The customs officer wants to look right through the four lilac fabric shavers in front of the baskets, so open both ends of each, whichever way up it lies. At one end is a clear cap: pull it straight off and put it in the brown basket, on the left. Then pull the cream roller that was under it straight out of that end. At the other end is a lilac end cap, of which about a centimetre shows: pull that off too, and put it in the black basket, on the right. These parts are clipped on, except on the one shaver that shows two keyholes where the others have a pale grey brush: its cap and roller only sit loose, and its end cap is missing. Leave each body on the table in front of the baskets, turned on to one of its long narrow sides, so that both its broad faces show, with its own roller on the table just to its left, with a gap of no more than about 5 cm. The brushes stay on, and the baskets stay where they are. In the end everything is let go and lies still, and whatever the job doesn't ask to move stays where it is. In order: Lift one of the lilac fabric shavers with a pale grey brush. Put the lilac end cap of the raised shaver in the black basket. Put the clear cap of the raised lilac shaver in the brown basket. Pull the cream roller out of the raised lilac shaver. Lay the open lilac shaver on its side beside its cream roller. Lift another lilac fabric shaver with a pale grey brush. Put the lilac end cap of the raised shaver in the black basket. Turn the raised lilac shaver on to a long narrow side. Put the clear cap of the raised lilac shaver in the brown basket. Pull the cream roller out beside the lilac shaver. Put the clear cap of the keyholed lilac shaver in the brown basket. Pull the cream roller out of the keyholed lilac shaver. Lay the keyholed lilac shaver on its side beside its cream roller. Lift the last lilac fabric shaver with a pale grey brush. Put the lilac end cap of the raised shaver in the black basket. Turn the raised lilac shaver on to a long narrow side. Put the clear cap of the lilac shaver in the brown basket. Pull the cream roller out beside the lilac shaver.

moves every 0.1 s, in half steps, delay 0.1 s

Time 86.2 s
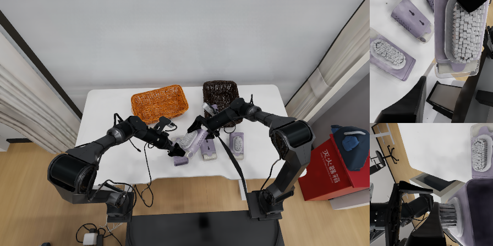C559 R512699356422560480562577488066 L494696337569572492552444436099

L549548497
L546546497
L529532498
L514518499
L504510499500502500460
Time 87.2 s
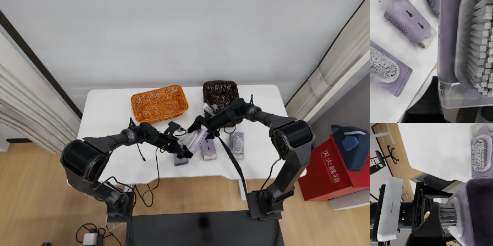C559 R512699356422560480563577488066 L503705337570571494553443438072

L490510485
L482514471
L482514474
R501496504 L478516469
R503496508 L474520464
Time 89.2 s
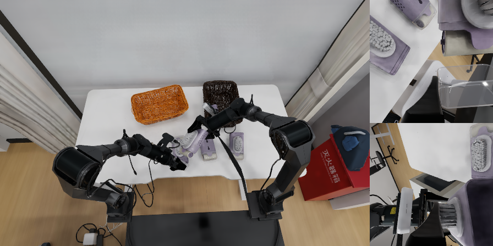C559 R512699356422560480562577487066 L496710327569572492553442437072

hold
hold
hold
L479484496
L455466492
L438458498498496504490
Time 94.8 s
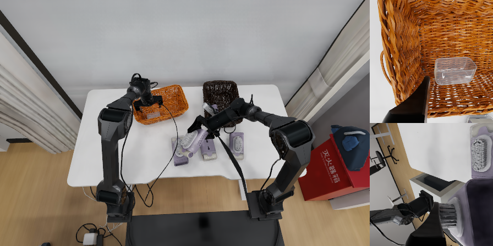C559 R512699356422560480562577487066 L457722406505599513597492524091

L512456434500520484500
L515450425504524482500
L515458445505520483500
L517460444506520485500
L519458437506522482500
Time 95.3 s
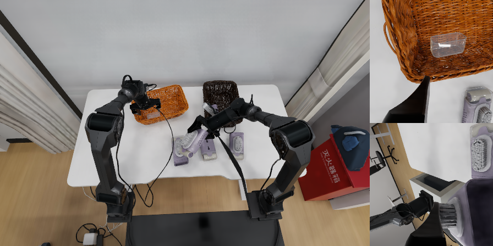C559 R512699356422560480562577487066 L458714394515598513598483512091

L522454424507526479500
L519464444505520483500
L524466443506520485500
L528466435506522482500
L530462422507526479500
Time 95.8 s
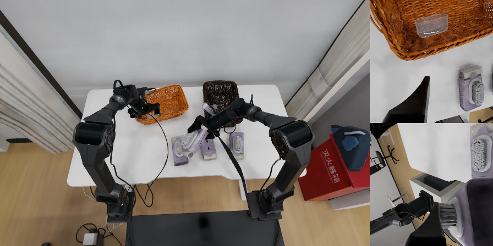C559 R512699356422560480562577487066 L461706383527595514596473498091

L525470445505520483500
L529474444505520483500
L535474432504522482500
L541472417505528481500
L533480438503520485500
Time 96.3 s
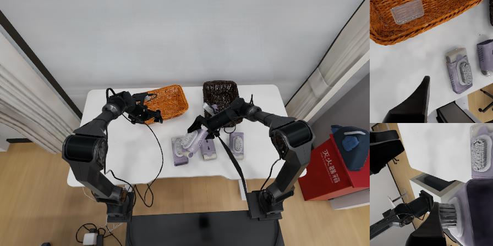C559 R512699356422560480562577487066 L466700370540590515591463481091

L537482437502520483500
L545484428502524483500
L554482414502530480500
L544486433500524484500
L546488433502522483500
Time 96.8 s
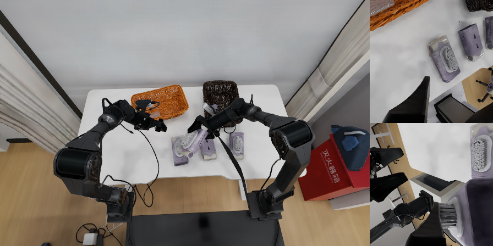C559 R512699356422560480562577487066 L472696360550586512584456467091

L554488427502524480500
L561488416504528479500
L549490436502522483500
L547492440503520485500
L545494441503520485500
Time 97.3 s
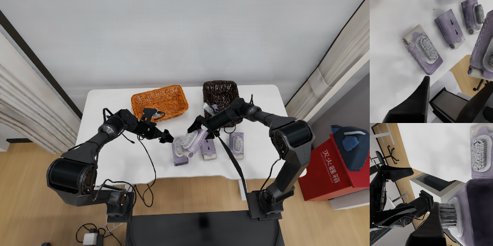C559 R512699356422560480562577487066 L481695348560580507573449455091

L544494443503520485500
L538494452503516488500
L531494462501512489500
L527496466503510490500
L523496471501508492500
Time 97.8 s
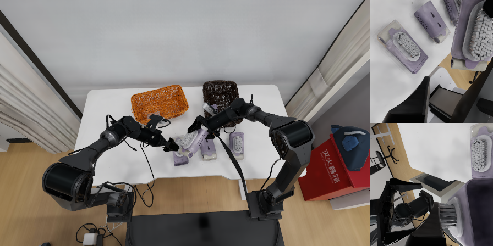C559 R512699356422560480562577487066 L487694340565576502565446447091

L520498474501508492500
L519498475499508493500
L519498475499508493500
L519496475499506493500
L517496476501506494500
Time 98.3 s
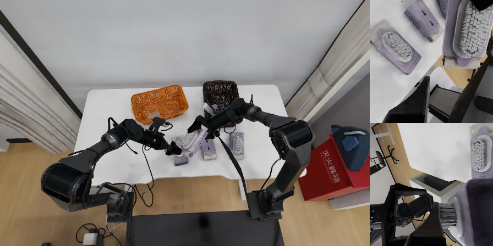C559 R512699356422560480562577487066 L490694337567574500561444444091

L511496481501504494500
L509498485
L506498488
L506498488
L506498488
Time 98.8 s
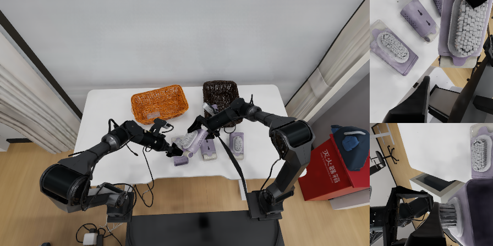C559 R512699356422560480562577487066 L491694336568573500560444443091

L506498488
L504498492
L503500495
hold
hold
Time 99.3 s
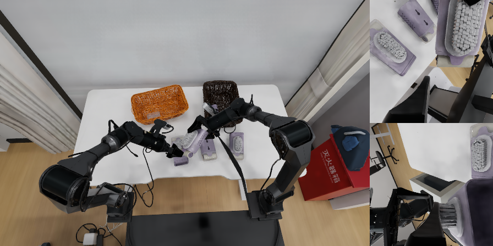C559 R512699356422560480562577487066 L491694335569572499559443443091

hold
hold
L517518505499500496500
L533536510498500491500
L544550511499500493500
L549554510
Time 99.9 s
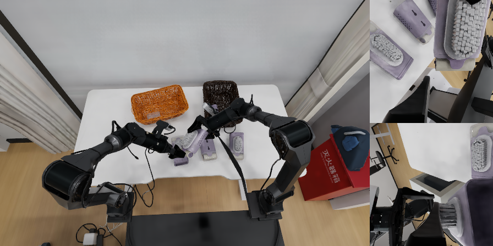C559 R512699356422560480562577487066 L495697335571570499557441443091

L548550506
L545546502
L528532503
L514518502
L503508500
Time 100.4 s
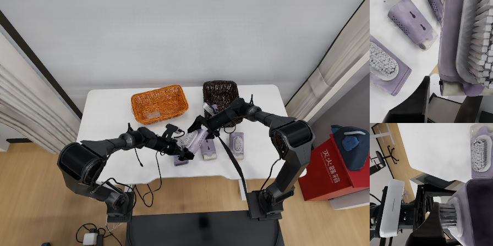C559 R512699356422560480562577487066 L503705337572569500557441442091

L502506499497500500460
L499506498497500500460
L499506498498500501460
L499504498498500501460
L499504498496500501460
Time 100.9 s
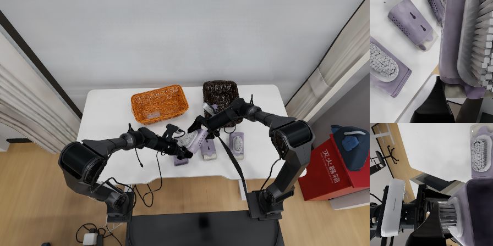C559 R512699356422560480562577487066 L503706337572569501557441442062

L499504498497500500460
L493508488
L485512478
L485510478
L483512475
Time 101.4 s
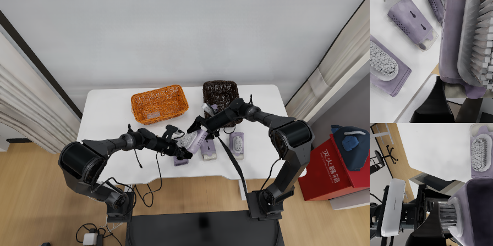C559 R512699355423560480563577487066 L503706336573568501556440443062

R502496503 L482514474
R502496503 L479516471
R502496503 L483512475
L491498489
L493494495
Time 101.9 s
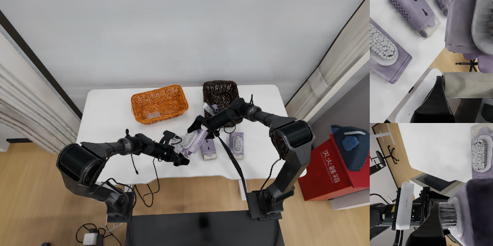C559 R512699356422560480562577488066 L499710330571570498557440444062

L492494493
L491496492
L495492497
L498490501
L501490504
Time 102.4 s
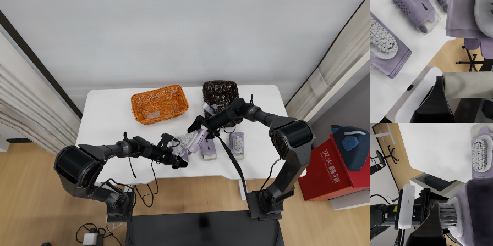C559 R512699356422560480562577488066 L498711328571570498557440444062

L502490506
L501490507
L501492504
L501494504
hold
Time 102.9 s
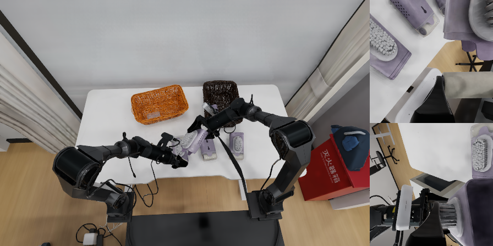C559 R512699356422560480562577487066 L498710329572569499557440443062

hold
hold
L480506510503508508490
L462512520507514512490
L443516527510524520490
L433520528510530523490
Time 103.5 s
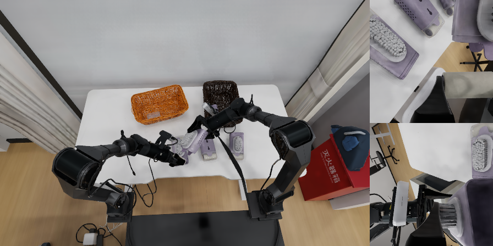C559 R512699356422560480562577487066 L494710332569572500557445439062

L442520520506528521490
L439522520506528521490
L433524522507530522490
L441520519506526518490
L438522521506528521490
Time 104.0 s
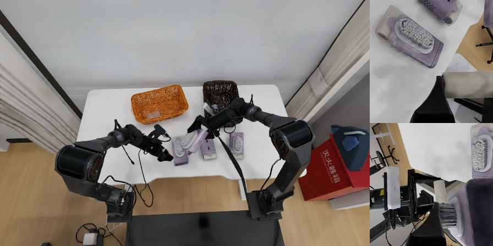C559 R512699356422560480562577487066 L480714339557582495552459425062

L432524523507532522490
L441522521506528521490
L436522522509528521490
L429524526507530522490
L438522521506526521490
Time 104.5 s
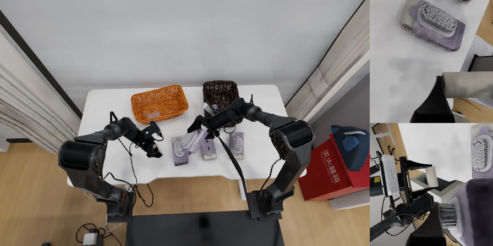C559 R512699356422560480562577487066 L467717346544589492542472414062

L435522524507528522490
L430524527507530522490
L437522524508526519490
L434522526507528522490
L428524529509530524490
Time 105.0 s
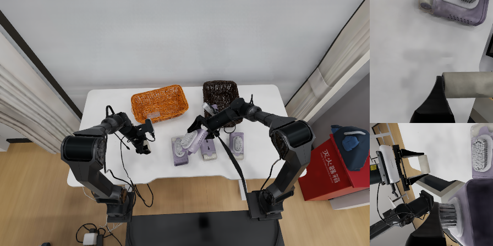C559 R512699356422560480562577487066 L456720351532595492531482407062

L437522530509526521490
L432524533512526521490
L427526537511528524490
L435524534510524520490
L441538531510522520490
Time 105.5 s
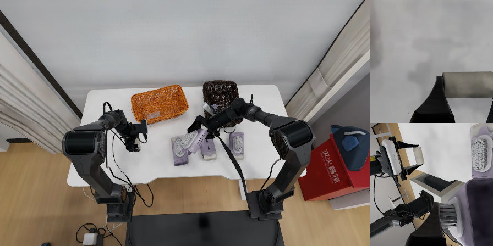C559 R512699356422560480562577487066 L442724357516599494513492401062

L442554530509522518490
L454550526507518515490
L470562516506512511490
L482574509502508506490
L490564503501504504490
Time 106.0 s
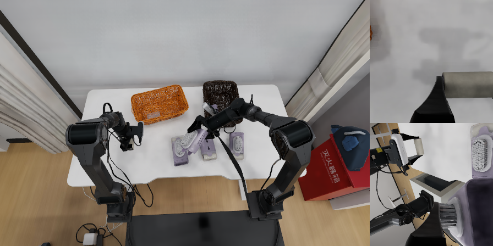C559 R512699356422560480562577487066 L435735362508600498504498400062

L493560498
L498560497
L498558494
L499552493
L501532494
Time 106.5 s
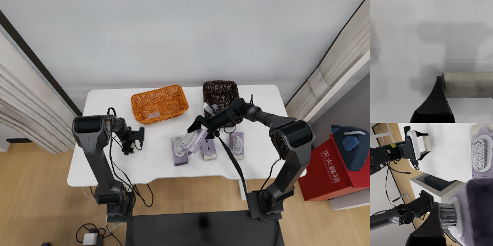C559 R512699356422560480562577487066 L434746362506600499503498400062

L501518494
L499510493497500500520
L499510493497500500520
L501510492497500500516
L501506494
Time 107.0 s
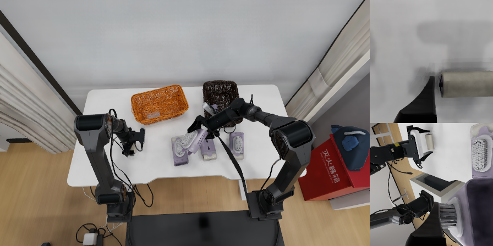C559 R512699356422560480562577487066 L434747362506600499503499400080

L501504494
hold
hold
L497474500
L496446501
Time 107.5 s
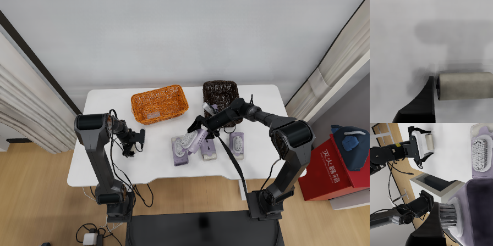C559 R512699356422560480562577487066 L434748361507600498503498400080

L500420503501500502506
L504408499498498504506
L506410501499498506500
L518410504501496507500
L528412503503494510500
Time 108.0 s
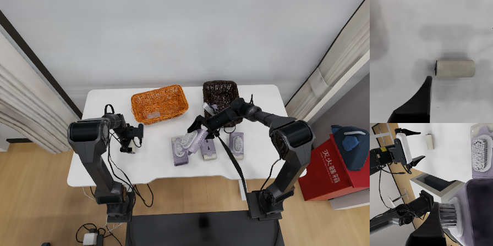C559 R512699356422560480562577487066 L435732362505600499505499400086

L534410504503492513500
L522434505502494509500
L524434504503492510500
L531428504506492511500
L538416503508490514500
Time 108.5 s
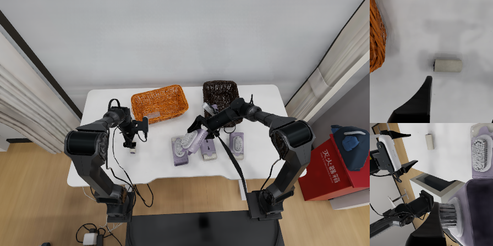C559 R512699356422560480562577487066 L442718362499600501510501401086

L525436503507492509500
R500504503498506497490 L528438500510490510500
R499506506493510495490 L538434500513488510500
R499508511491514492490 L547422501519486511500
R500506510494512492490 L532438502515488509500
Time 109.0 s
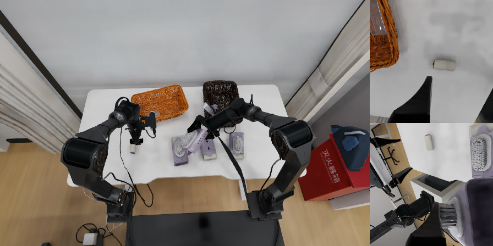C559 R512699356423560481563576482066 L451706361492599507516508402086

R500508513494516489490 L538444500518486506500
R500510516493520488490 L550444499521484504500
R498512520489524486490 L564438498527482505500
R498506517494518489490 L544450501520486502500
R498506517494520489490 L547458498523486500500
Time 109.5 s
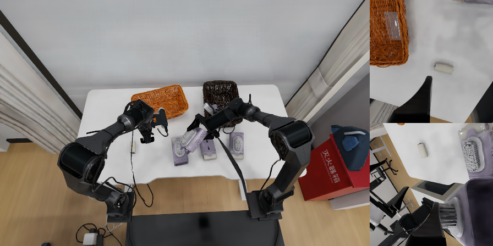C559 R512701358425565485566569471066 L460698360488598516523519405086

R499508518492524486490 L559462494528484496500
R498508520489526486490 L568462492531482494500
R499508521489528486490 L574466490533482490500
R499510524488528484490 L577472488532482485500
R500510523489526486490 L570476488530484484500
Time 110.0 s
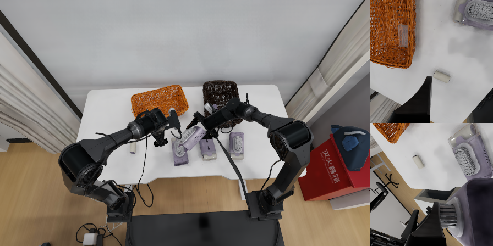C559 R512703360430570490566560456066 L473693357488595530533533411086

R500510523489526486490 L571484487531484481500
R499514521490526485490 L576488486530484476500
R499516518490524485490 L571490487525486477500
R499514518493520488490 L564492488522488480500
R500512516494516492490 L555494489519492482500
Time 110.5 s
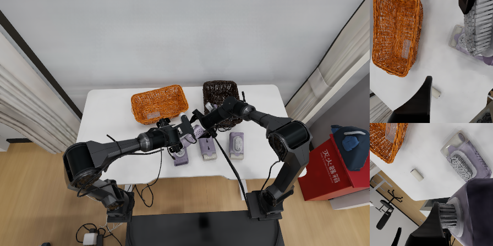C559 R512704362435576494563549441066 L487692352495589546546543422086

R501510514495514494490 L548496490518492484500
R500510513498512494490 L539494492515494483500
R500508513498508494490 L532494495513496487500
R499506511500506497490 L526494497510498490500
R499504508 L526494497508498491500
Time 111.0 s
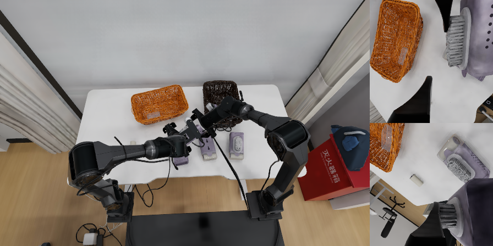C559 R513705363438578495561544434066 L494693349500585553554545429086

R501506507 L524494499508498491500
R499506506 L524492499508498491500
R499504506 L524492499511498491500
R499504506 L522492498509500493500
R500504503 L516492500506500495500
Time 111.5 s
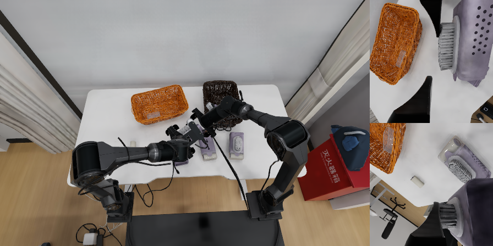C559 R512705364438579496561545434066 L498693348502582557558545432086

L510492503
L508492504
L508492504
L508492504
L507492502
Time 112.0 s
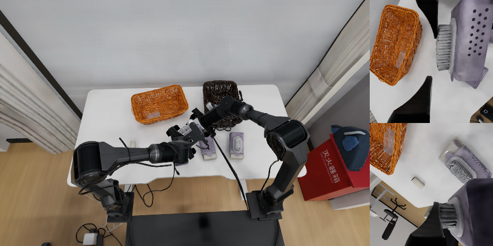C559 R512705364438579497560545434066 L498693348503582557558545432086

L507494502
L504494502
L504496502
L503496500
hold
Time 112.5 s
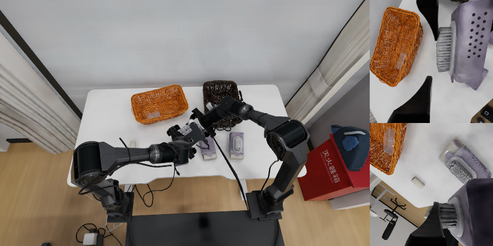C559 R512705364438579497560545434066 L499693348503581558558546433086

hold
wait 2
L506518513500500497500
L511534527499502496500
L508534527
L500538526
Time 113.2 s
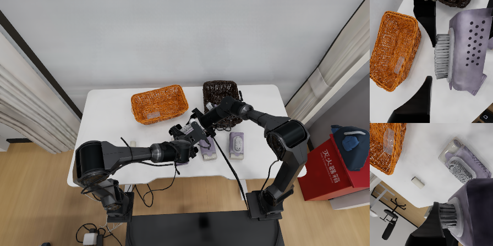C559 R512705364438579497561544434066 L501694350506581558558544432086

L495538522
L495538522
L494532518
L491528515
L490526513
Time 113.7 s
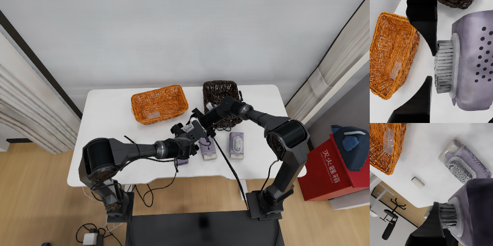C559 R512705364438579497561544434066 L503700355507581558558544432086

L489526511
L489526511
L490524510
L490524510
L489520509
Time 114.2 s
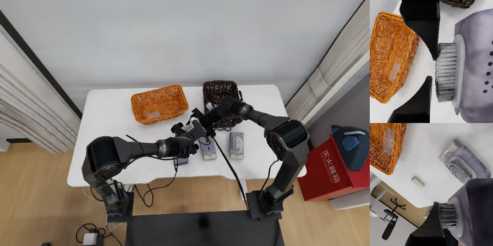C559 R512705364438579497561544434066 L503703357507581558558544432086

L488514504
L488510501497498502460
L487510500497498502460
L489510499498498504460
L489510499498498504460
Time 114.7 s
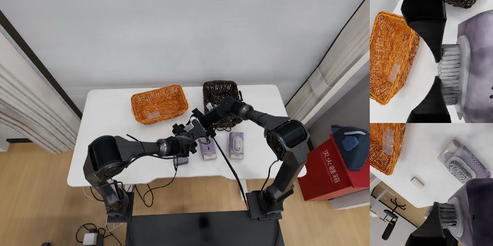C559 R513706364439579496561544434066 L503704358507581558559544432066

L489510499498498504460
L492508499498498501460
L493508498
L493506498
R501496502 L494506499
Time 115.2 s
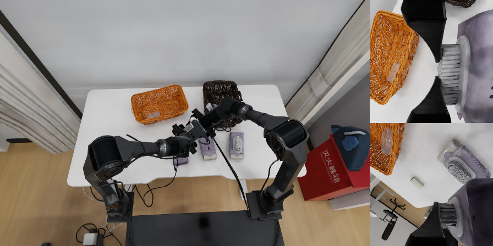C559 R512706364439579496561544434066 L503705358508581558559543432066

R500496503 L496504501
R500494503 L497502500
R500494503 L497502500
R500496503
R500496503
R500496503
R500496503
R498496501
R498496501
hold
R498496501502500499521
R500496500502500499521
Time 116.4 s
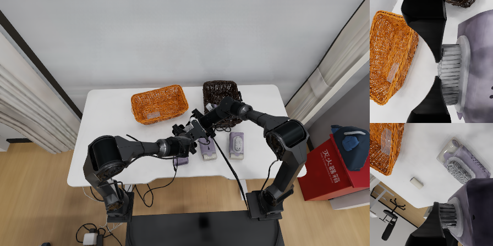C559 R512706364439579496561544434068 L502705358508581558559543432066

R500496500500500500516
R503508498 L508490504
R502514496 L511484504
R503512498 L511486504
R503512498 L511486504
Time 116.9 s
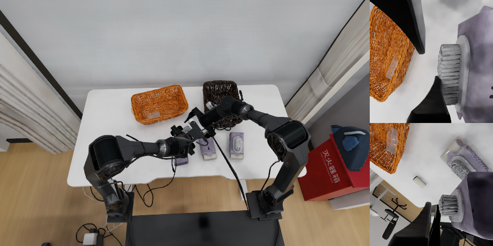C559 R512704365438578498560546434085 L501707357505582557558544431066

R513496497 L493492501496492495490
R524478499 L473502498492484493490
R536460500 L448512495485472491490
R543448499 L428520493480464490490
R537450499 L419526488476460489490
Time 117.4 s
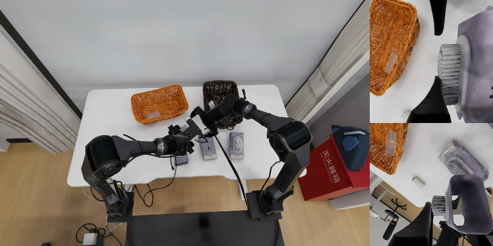C559 R515702365439579497560544433085 L497707357504584554566538435066

R532458498 L418528486476458489490
R520474497 L420528486476458489490
R510486497 L422528485476460489490
R506492498 L422528485474460487490
R506494498 L424528484474462487490
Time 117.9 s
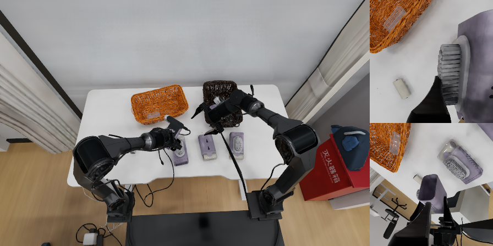C559 R520696365439579497560544433085 L480711355495592539586524455066

R504494499 L428528486476462486490
R503494498 L430528486476462486490
R503494498 L432528488476462486490
R502496499 L437524488479466486490
L454518488486476488490
